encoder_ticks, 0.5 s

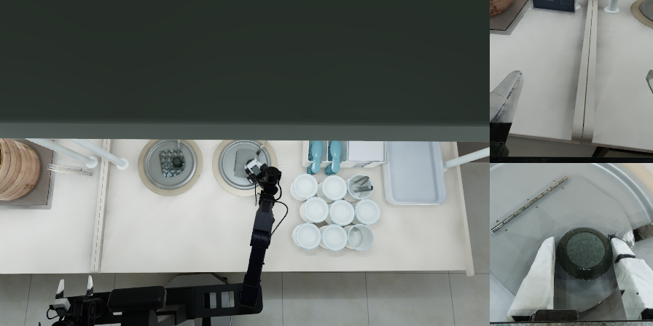R joints -15 135 -82 -23 38 -32, 564 -387 186, 77 40 -50, 53 -84 13, 44. L joints 1 2 -3 3 1 -1, 130 335 316, 99 3 -16, 3 -100 1, 101. Camera 272 -335 1618, 20 -2 -98, -8 -100 0
1877,3581,1115,1781,2477,1682,44,2062,2066,2009,2081,2061,2033,101

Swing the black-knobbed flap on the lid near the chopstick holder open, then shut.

1953,3513,997,2046,2248,1517,38,2062,2066,2009,2081,2061,2033,101
